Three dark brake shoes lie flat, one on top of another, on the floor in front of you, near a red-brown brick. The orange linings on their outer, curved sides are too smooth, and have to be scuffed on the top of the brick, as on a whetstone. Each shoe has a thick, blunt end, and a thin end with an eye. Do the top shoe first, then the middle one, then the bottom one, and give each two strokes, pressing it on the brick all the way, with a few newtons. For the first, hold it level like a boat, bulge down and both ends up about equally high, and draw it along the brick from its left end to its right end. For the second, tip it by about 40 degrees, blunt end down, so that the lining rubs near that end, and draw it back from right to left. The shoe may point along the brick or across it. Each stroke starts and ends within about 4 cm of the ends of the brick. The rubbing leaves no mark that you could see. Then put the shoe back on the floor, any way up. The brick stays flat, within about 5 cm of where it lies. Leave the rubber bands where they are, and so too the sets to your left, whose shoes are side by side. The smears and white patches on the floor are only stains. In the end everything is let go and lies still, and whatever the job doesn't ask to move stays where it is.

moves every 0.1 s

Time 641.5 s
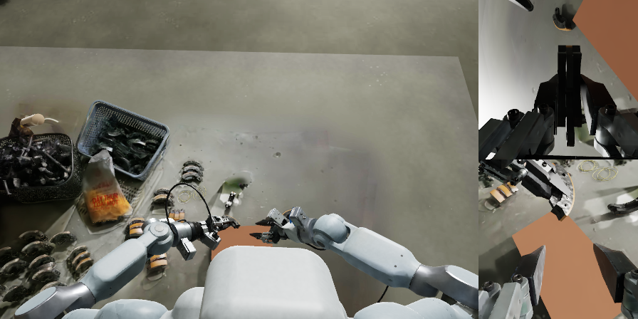C562 R509813343429568518540518590046e629726278 L492818351571560536462576447019e386731264

R525527499512469494500 L486513487470483499490
R523525501511473494500 L486514487470483499490
R519522499509476495500 L486515487470483500490
R514516501506483497500 L487515488470483500490
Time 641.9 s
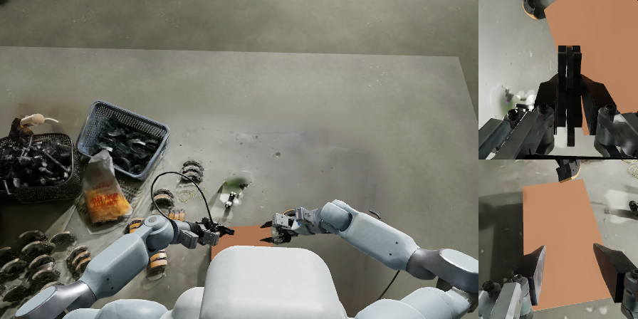C562 R516821341429571501504502600046e628723286 L487824344563574522480543412019e387732265

R511512502504490497500 L486514489470483500490
R507508502502496498500e497503501 L486517491472485500490
R504505501e499504498 L487519493475486500490e513515506
R502503501 L489522495482489500490e514515504
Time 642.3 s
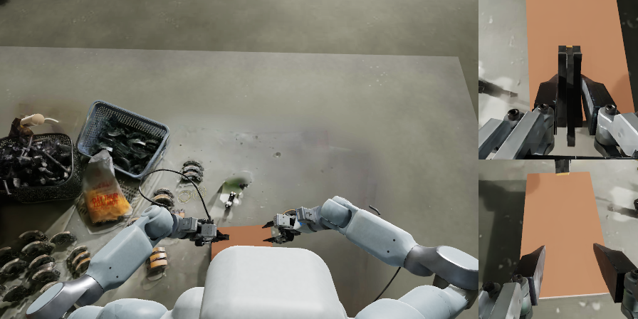C562 R518823341430572498497499600046e627724287 L483830340560580506499507400019e391737267

R502503501 L492523497488492500490
R502503501 L494521497493496500490
R502502501 L497517499
R503503501 L499511499
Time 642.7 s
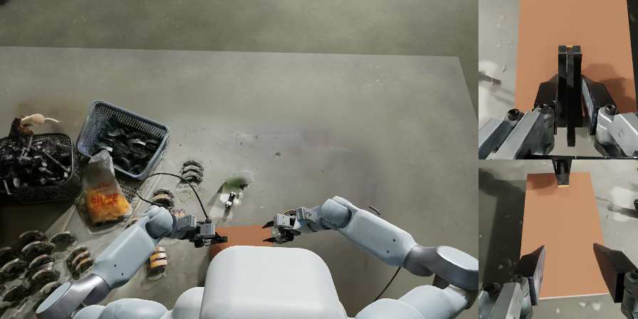C562 R518823341430572498497499600046e627724287 L481837339559580502505499400019e395740268

R503503501 L499507499
R503503501 L499503500500500500518
R503503501 L499501500500500500518
R503503501 L499501500500500500516
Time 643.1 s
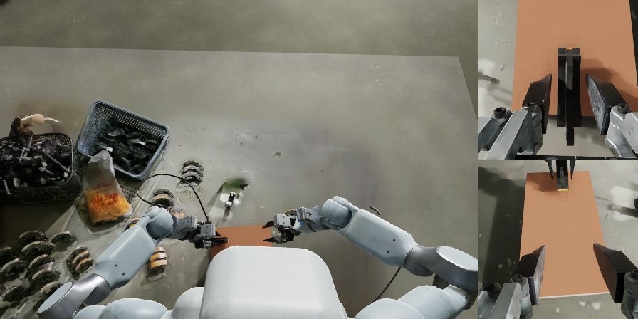C562 R518823341430572499497499600046e627724287 L481838339560580502505499400033e395740268

R502502500 L499501499500500500505
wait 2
L499501499
L496496499
R500500500 L494490499
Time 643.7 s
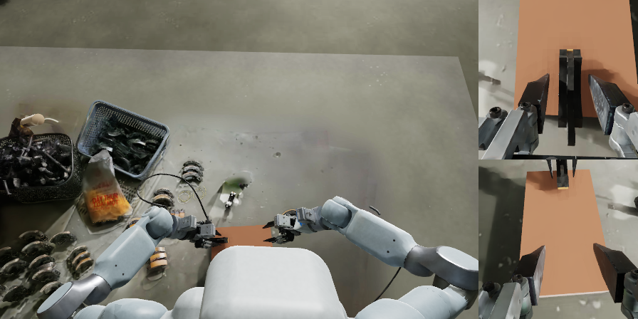C562 R519824341431572498497500600046e626724287 L481837340560580503505500400036e394739268

R493501500 L483480498500500498500
R486502500 L475474497500500495500
R471503498 L459476496500500489506
R463505496 L450480496501500483506
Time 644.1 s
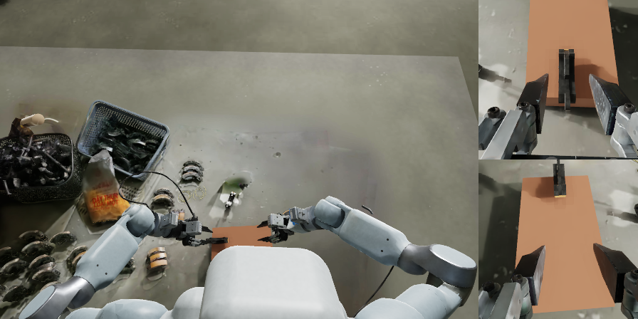C562 R511824342431572499498499600046e623727289 L472825339571570502503500400039e389734265

R454506494 L439491496500499481505
R451508494 L439495496500499480500
R454507494 L452501498500498487500
R460507494e474520505 L466503501500498492500
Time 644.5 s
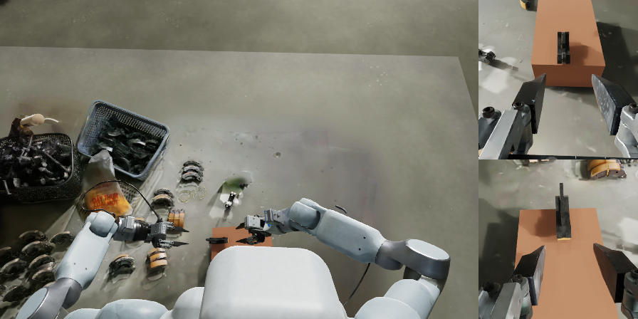C562 R493827341431572499497499600046e613734294 L453822338586551502503499400042e388733264

R474506496e481515502 L486500501500499496500
R481503498 L493503502
R493502501 L498501500
R497501501 L498500499
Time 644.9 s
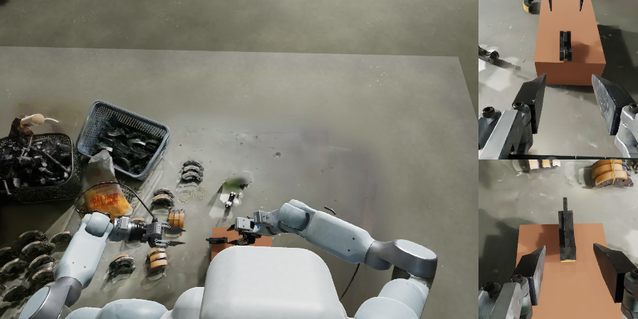C562 R486828340431572498497500600046e609737295 L451822339587549503504499400042e389734265

hold
hold
hold
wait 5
R497504500
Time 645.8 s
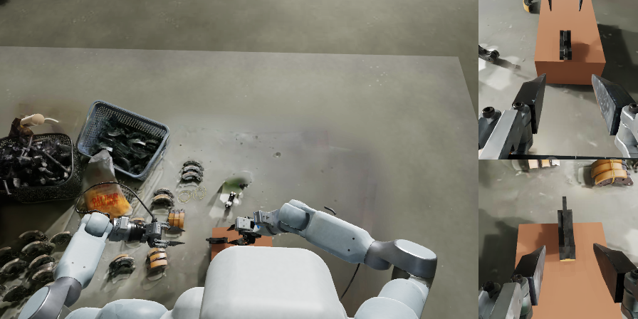C562 R486828340431572499497499600046e608738295 L450822339587549503504499400042e389734265

R494508499
R489517497
R485524495
R484525494
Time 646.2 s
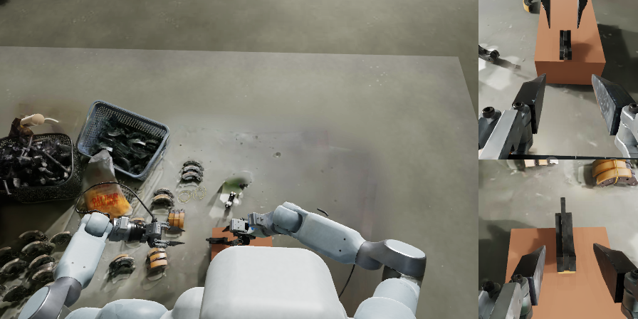C562 R481834340430572499498499600046e603741296 L450822339587549503504499400042e389734265

R485522496
R490516498
R493512497
R497507498
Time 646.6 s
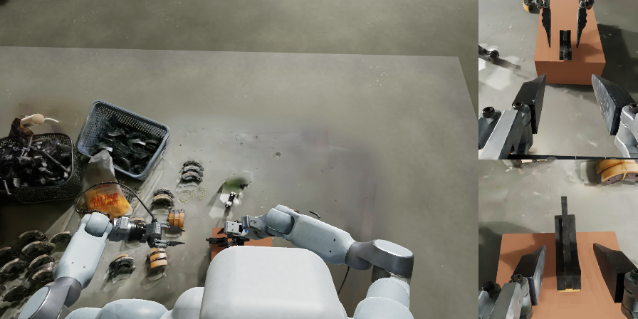C562 R477840340431572499498499600046e598744297 L450822338587549503504499400042e389734265

R498504497
R500502498500500500460
R500501498500500500460
R500501498500499500465
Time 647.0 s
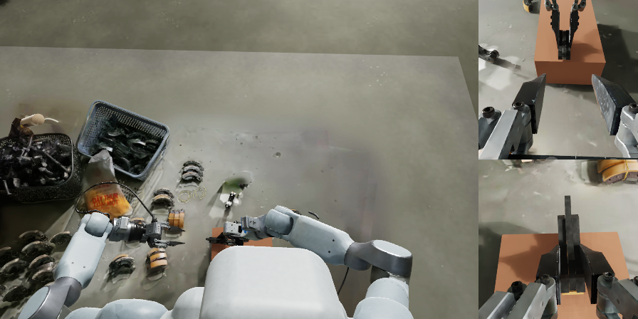C562 R476840340431572499498499600019e597744297 L450822338587549503504499400042e389734265

R500501498500499500483
R501501498500500500482
R501501498500500500482
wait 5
R500498499
R500496499
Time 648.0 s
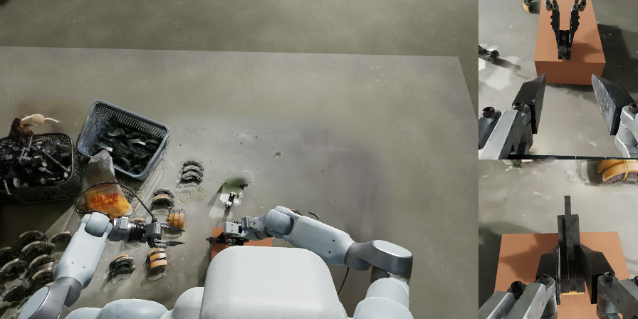C562 R477840340431572499498499600019e597744297 L450822338587549503504499400042e389734265

R499493499500499497490
R496490500500499494490
R492489501501499488490
R487489502502500483490
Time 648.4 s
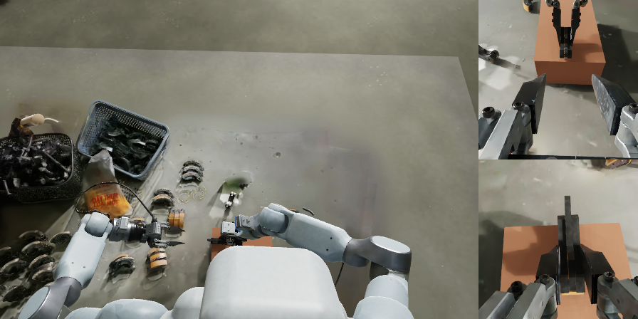C562 R478840339443582499499500600019e596743300 L450822338587549503504499400042e389734265

R486491501503499489490
R490496501502498496490
R502505501
R505505503
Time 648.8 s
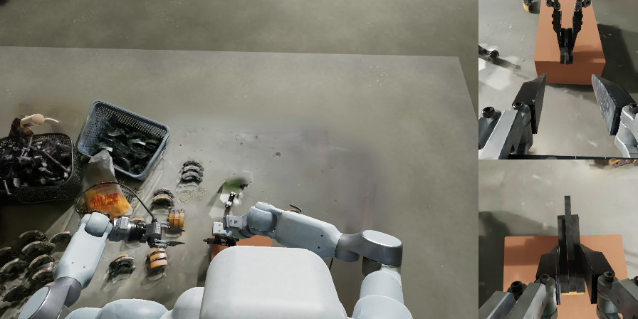C562 R475840339449586500497499600019e592742303 L450822338587549503504499400042e389734265

R508504503
R512504502
R515503501
R519503501
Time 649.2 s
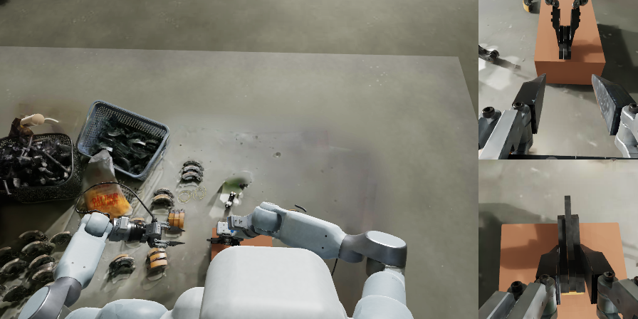C562 R479840340448585500497498600019e595741302 L450822338587549503504499400042e389734265

R523502501e515491500
R524502501e516491500
R525502501
R524502502
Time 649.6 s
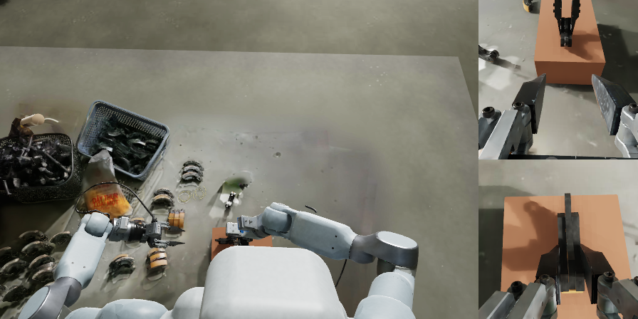C562 R487841339448585500497499600019e601739301 L450822338587549503504499400042e389734265

R525502502
R525502502
R525502502
R525502502
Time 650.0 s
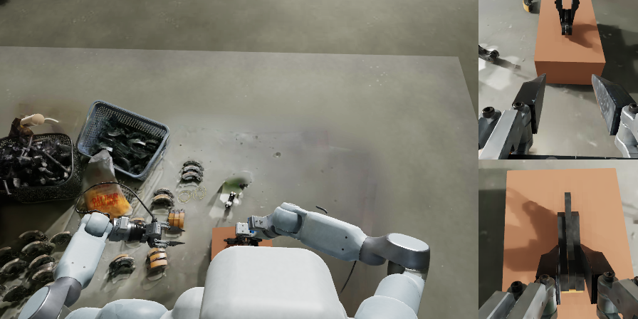C562 R495841339448585500497499600019e606736299 L450822338587550503504499400042e389734265

R525502502
R525502503
R525502503
R526502503
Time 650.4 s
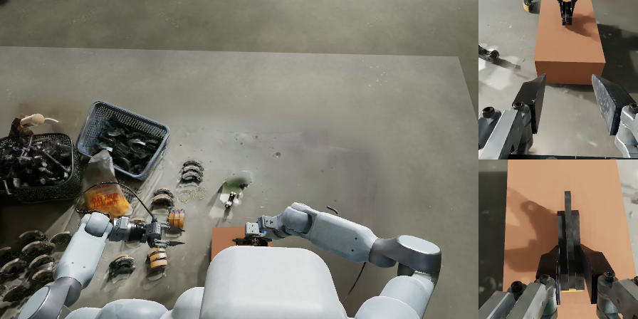C562 R503841339447585499497499600019e611734297 L450822338587549503504499400042e389734265

R526502503
R525501503
R525501502
R525501502
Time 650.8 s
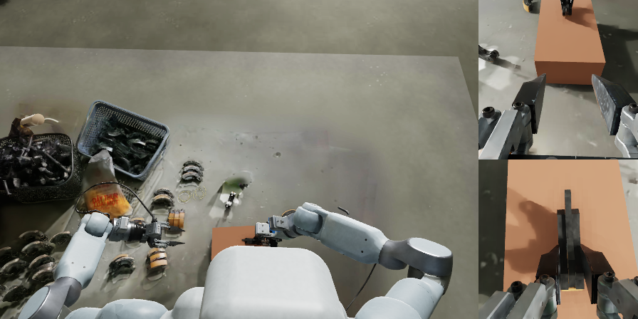C562 R512841339448585500497499600019e616731295 L450822338587549503504499400042e389734265

R524502502
R524502503
R525501503
R526501503
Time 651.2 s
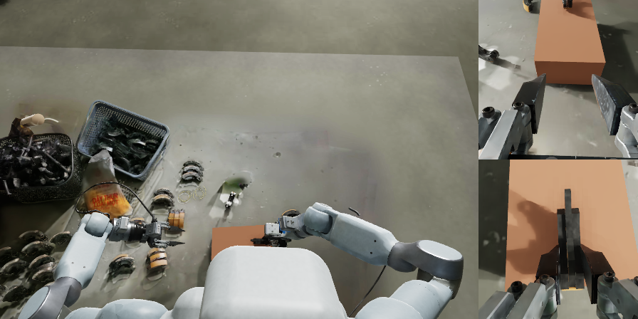C562 R520841339448585499497499600019e620728292 L450822338587550503504499400042e389734265

R523500503
R520498503
R514494503
R508490503500501501490
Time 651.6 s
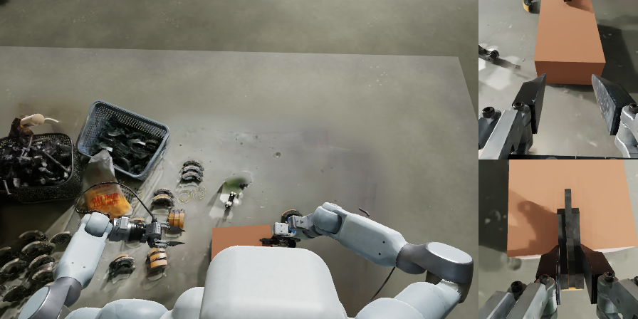C562 R528841339449586499498499600019e623726290 L450822338587550503504499400042e389734265

R493490502500500506490
R483492502500500509490
R486500502500500507490
R491504502500500504490
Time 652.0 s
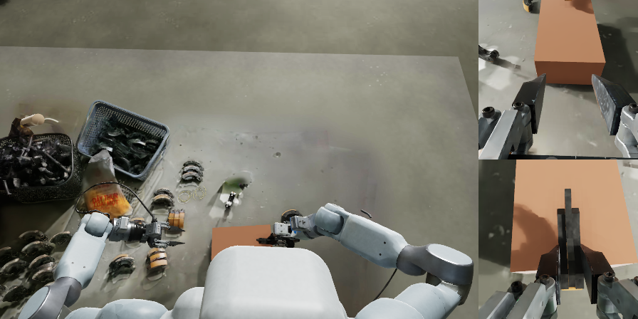C562 R523839339442581499497499600019e623727289 L450822338587549503504499400042e389734265

R496505503
R497503503e496507497
R498501503e498505497
R498498503
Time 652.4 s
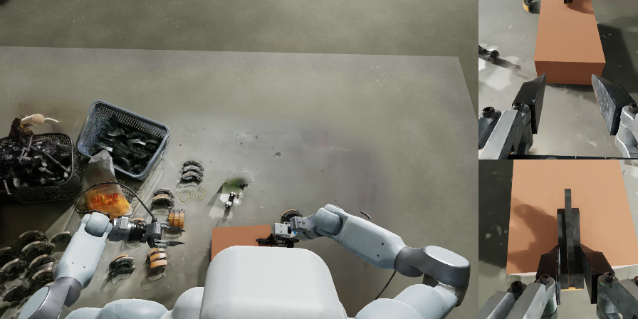C562 R523841339441581499497499600019e622728289 L450822338587550503504499400042e389734265

R498498503
R498498503
R498498503
R498498503
R498498503
R498498502
R499499501
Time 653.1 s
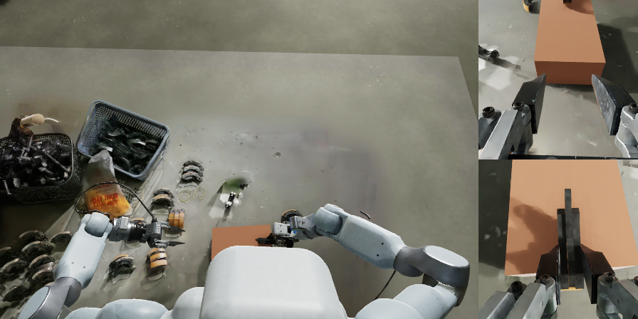C562 R523841339441581499497499600019e622728289 L450822338587550503504499400042e389734265

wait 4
R499499501500500500518
R499499501500500500518
R500500500499500500516
R500500500499500500506
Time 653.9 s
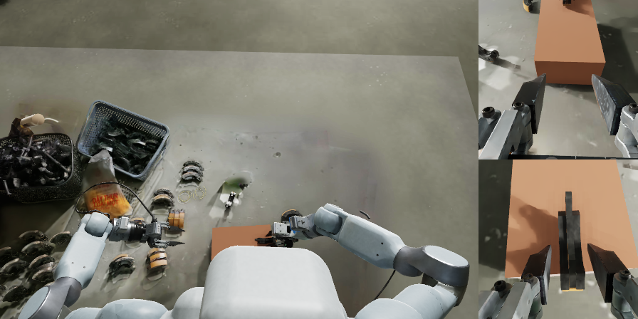C562 R522840339440580499497499600035e622729289 L450822338587550503504499400042e389734265

hold
hold
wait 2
R503496500 L508501500
R505492500 L517501501
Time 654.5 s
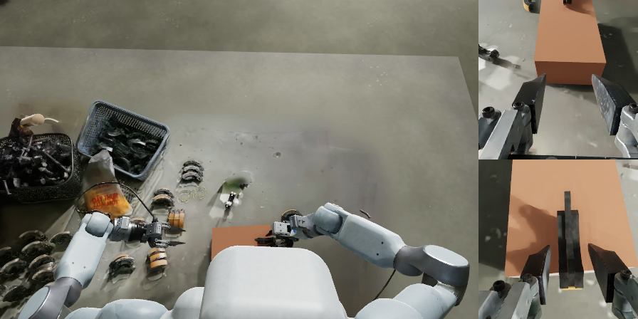C562 R523840339441580499497499600036e623728289 L451823339587550503504499400042e389734265

R512483501 L537502501
R516476501501500501500 L553502500
R528474502501500503506 L567501499
R535475501500500504506 L570501500
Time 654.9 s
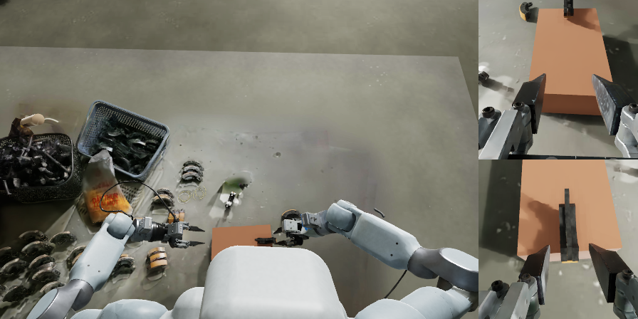C562 R532831339438579499497499600039e629722285 L471824339586551504505499400042e393738264

R547482503499500504500 L572501500
R551485504500500505500 L572501500
R552491505500501505500 L570501501
R548494504499501504500e510493484 L569501502
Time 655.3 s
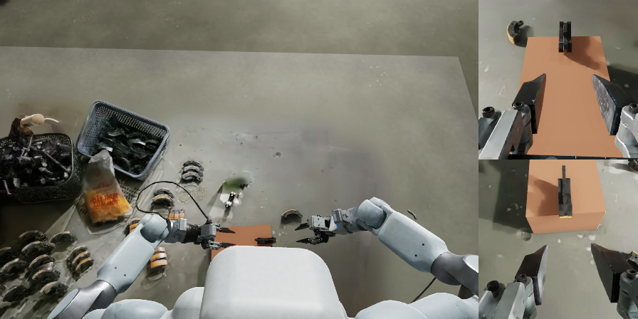C562 R550825340432573498496499600042e635715279 L498826338586550503505499400042e401746265

R534497502e505498489 L558504502
R523498502500501501500 L550507502
R510499500 L532508503
R505502498 L519507502
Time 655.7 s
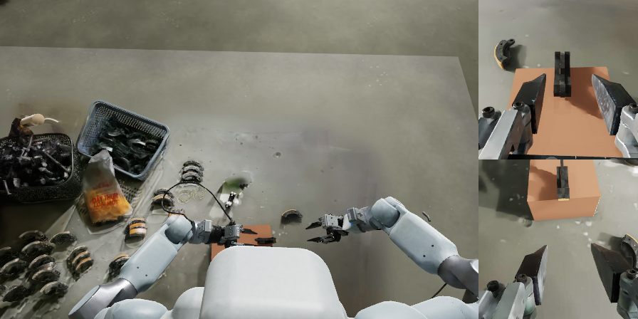C562 R557823341431572499497499600042e637714277 L515829338587549503504499400042e410752268

R501501498 L506504502
R501501498 L503501501
L502500501
hold
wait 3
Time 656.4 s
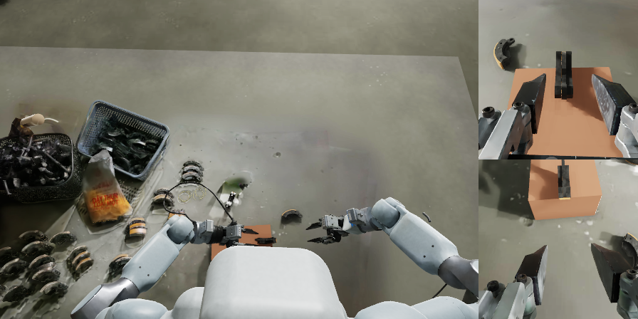C562 R558824340431572498497499600042e637714276 L516829338587550503504499400042e411752268

hold
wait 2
L504504501
L507507502
L515511502499501499500
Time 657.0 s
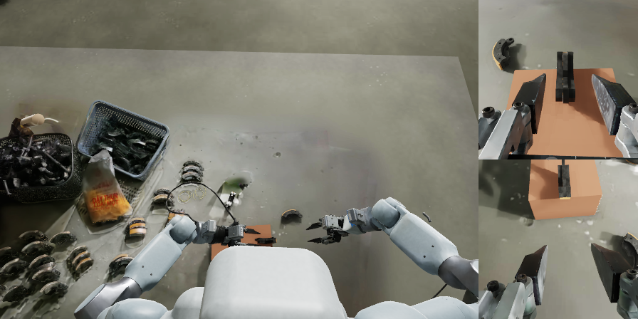C562 R558824340431572498497499600042e637714276 L519831339587549503504499400042e413753269

L520515504500502500500
L521515503
L519513502
L513510501
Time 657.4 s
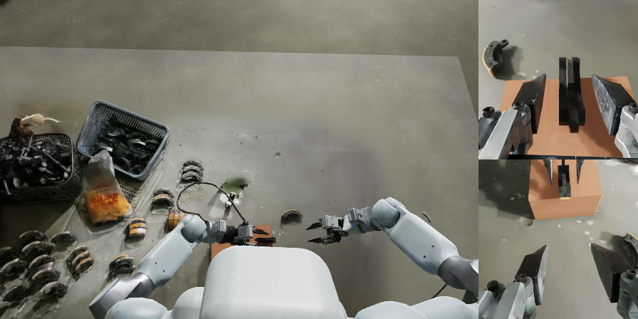C562 R558824340431572498497499600042e637714276 L527837340587550501502499400042e420756273

L510506500
L504503501
L503501500
L501500500500500499460
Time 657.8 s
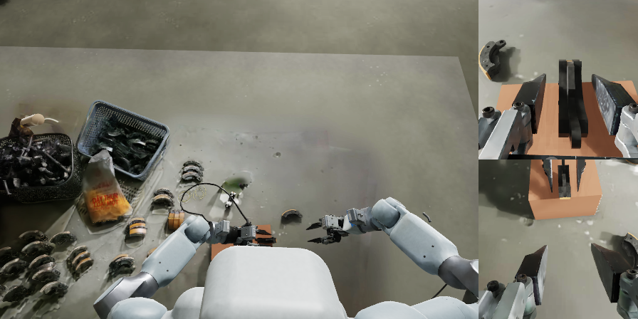C562 R558824340431572498497499600042e637714276 L529838340587550502502499400036e422757274

L500500500500500499460
L500500500500500500470
L500500500500500500482
L500499500500500500482
L500499500500500500482
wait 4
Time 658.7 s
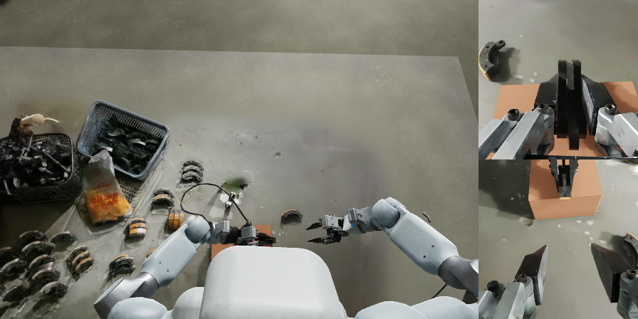C562 R558824340431572498497499600042e637714276 L529838340587549501502499400019e422757274

L500497500
L500495500
L500493500500500504490
L500493500499500507490
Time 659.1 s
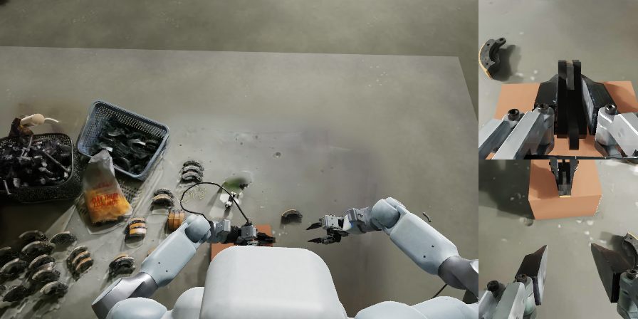C562 R558824340431572498497499600042e637714276 L528837340585553501503498400019e421756274

L502492500500500516490
L502495500500500524490
L506489501500501525490
L507490501500501525490
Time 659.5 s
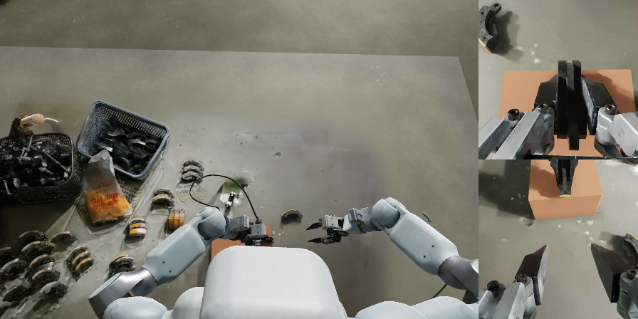C562 R558824340431572498497499600042e637714276 L526838340561580502505498400019e419755277

L508492501500501522490
L508494500500501519490
L505499500500501511490
L503502500500501504490
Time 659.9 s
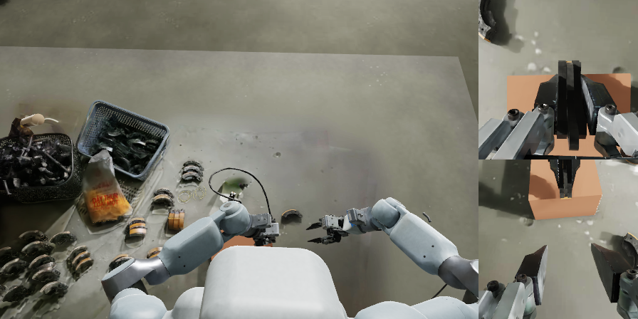C562 R558824340431572498497499600042e637714276 L528837340542591502505500400019e425754285

L496506499e505505493
L493507500e504505490
L491506498
L487506499
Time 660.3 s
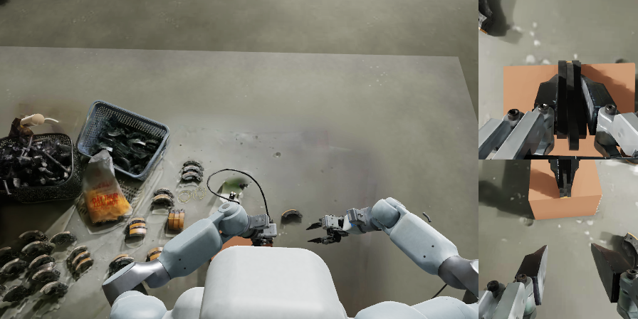C562 R558824340431572498497499600042e637714276 L525839340541591502505500400019e425755283

L482504499
L480502499
L477502498e490500487
L477502498e492500486
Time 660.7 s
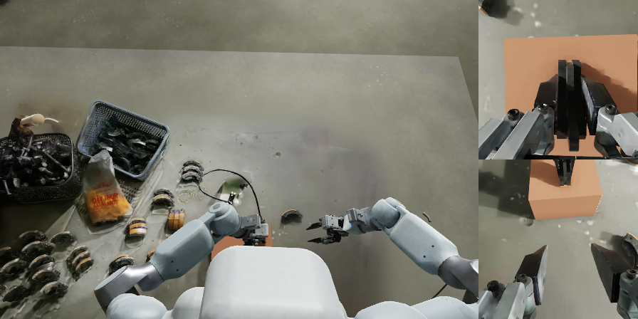C562 R558824340431572498497499600042e637714276 L518839340541591502504500400019e420754280

L477502498
L476502499
L476502499
L476502498
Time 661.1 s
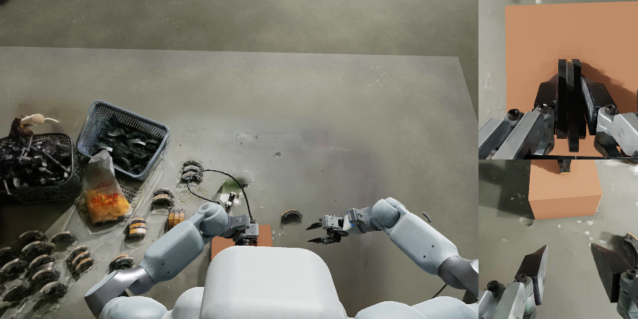C562 R558824340431572498497499600042e637714276 L510839340541591502505500400019e416753277

L476502498e491498488
L476502498e492499487
L477502498
L476502498
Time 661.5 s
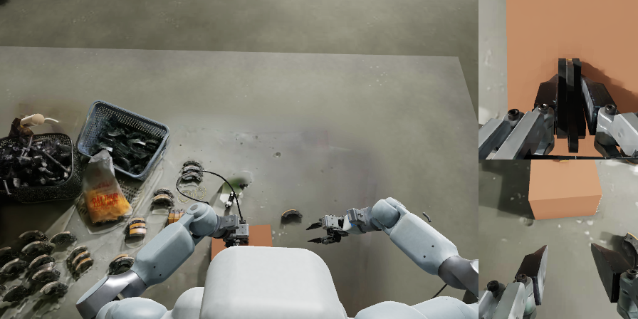C562 R558824340431572498497499600042e637714276 L502839340541591502505500400019e412752273

L476502498
L476502498
L476502498
L476502498
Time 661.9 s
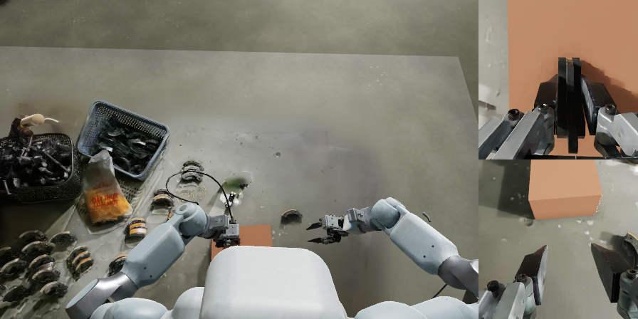C562 R558824340431572498497499600042e637714276 L494839339542591502505500400019e407749271

L476502498
L475502498e492496490
L475502498e493496490
R500500501 L476502498
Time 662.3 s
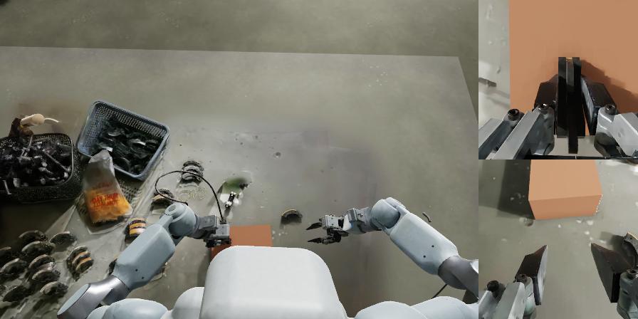C562 R558824340431572498497499600042e636714277 L485839339541591502504500400019e404747268

R497503505502497497540 L476502498
R495505508503493494540 L476502498
R490506514505490491540 L477501498
R488507517506488489530 L478500498
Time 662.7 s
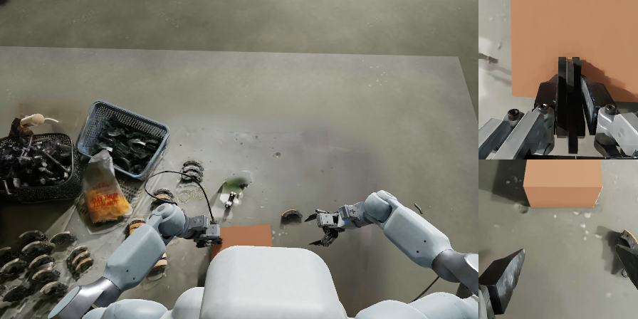C562 R557827344440580495487496599087e634716281 L477839339541591502505500400019e400745266

R486506517506486489519 L483495499
R486506517506486489509 L487490499
R488508517506487488500 L497485506501495498490
R489508517506487488500 L504484512503490497490
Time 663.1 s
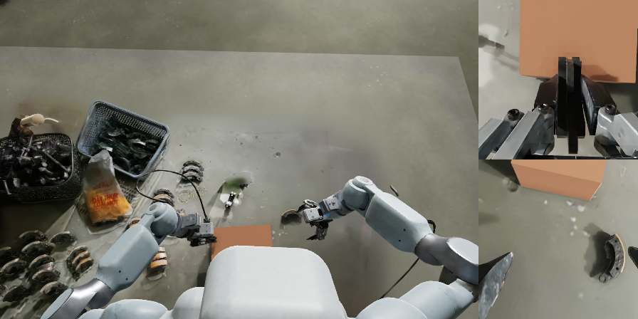C562 R553831350456589492467492594101e628718291 L473835341542591504510500400019e398743264

R488508517506487488500 L517489525505480494490
R489508518506487488500 L528495534507473491490
R489508517506487488500 L534499535507470489490
R490508518506487488500 L532500534507470489490
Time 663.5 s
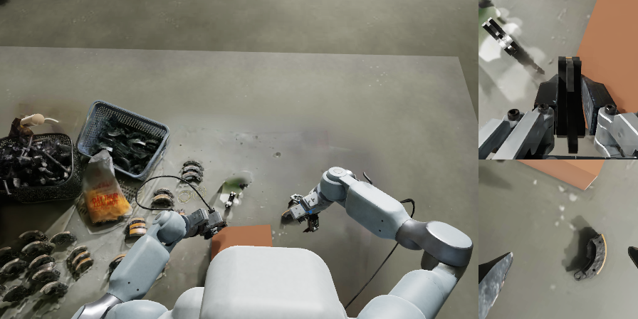C562 R550834357473596493448492585101e620719302 L485834355546584530546507412019e409752255

R490509517506487488500 L532499536507470489490
R490509517506487488500 L531499535506470489490
R490509517506487488500 L530500535506469489490
R491509518506487488500 L530501536506469489490
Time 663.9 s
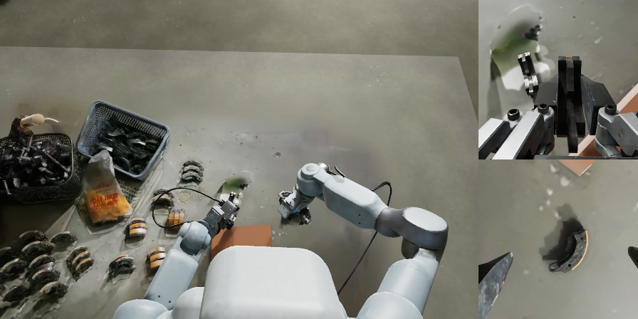C562 R546838364491600498432496574101e610720311 L498832371538573557580505441019e434762246

R493507514505490490500e476505514 L528506535506474490490
R496505511504493492500e482505509 L523511536505477492490
R498503505502497496500 L510523535502486496490e520504530
R499502501 L505531534500495498490e494503544
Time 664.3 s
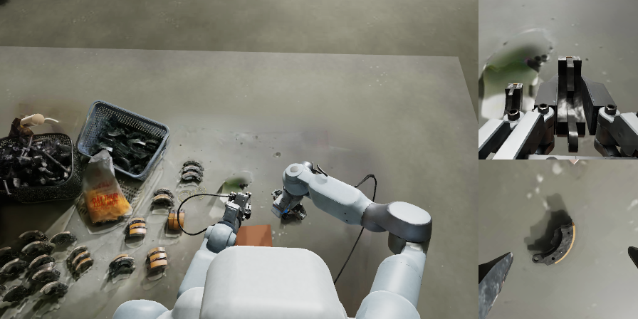C562 R544840368500600502426499567101e604722315 L507837385529565570593498464019e454765249

L494531526
L498525515
L501514506
L502505502e492499508
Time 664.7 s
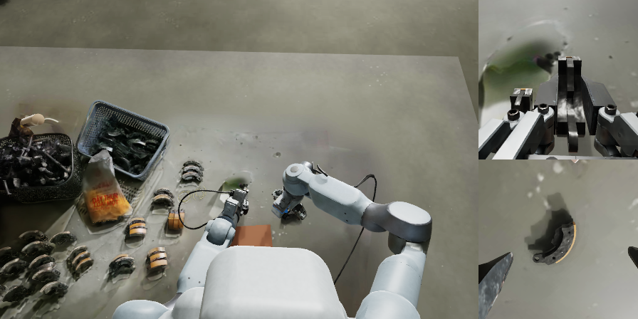C562 R545840368500600502426499567101e604722315 L506846390527566570593499464019e452765258

L503499501e491499505
hold
hold
L500499502
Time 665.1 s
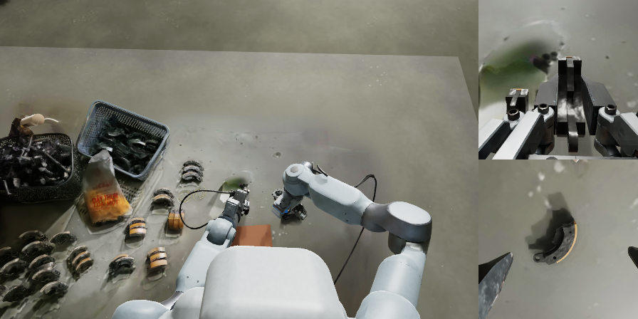C562 R545840368500600502426499567101e604722315 L506846390528566570593499464019e451765259

L500499502
hold
hold
hold
R500503500500500500460 L500503499
